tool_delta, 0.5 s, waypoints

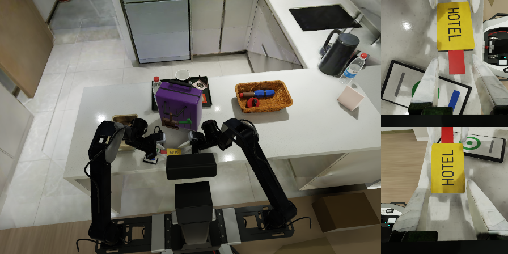R -72 977 497, -93 32 -15, -14 5 99, 45. L -160 957 487, 62 79 4, 15 -7 -99, 41. Camera 1018, -2 83 55, 100 2 0

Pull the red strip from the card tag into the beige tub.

R500500500500500500455 L500502501500500500459
